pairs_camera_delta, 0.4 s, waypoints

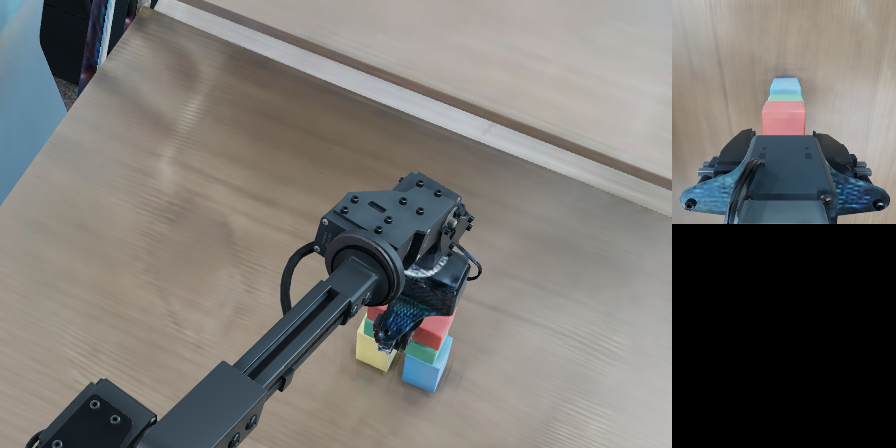R 55 62 798, 1 46 89, -44 80 -41, 44. Camera 851, 0 -46 -89

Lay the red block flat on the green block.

position x=-2 y=-14 z=-24 rotation rx=+0.0 ry=-0.4 rz=+1.1 grip=+9
